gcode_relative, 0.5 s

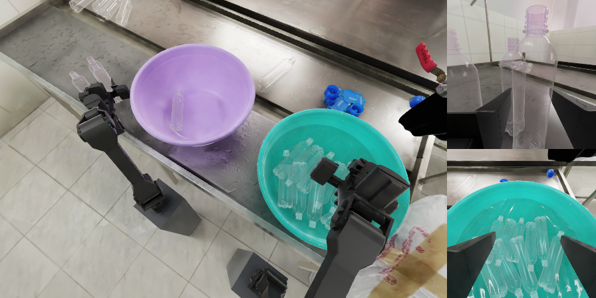R 358 -232 290, 77 0 -64, 0 -100 0, 86. L 237 704 135, 65 76 1, 76 -65 2, 48. Camera 21 -53 840, 34 23 -91, 59 -81 1

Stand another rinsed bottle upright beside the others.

T2 G91 G1 X-0.1 Y0.0 Z-9.7 A0.0 B0.0 C0.0 S43.1
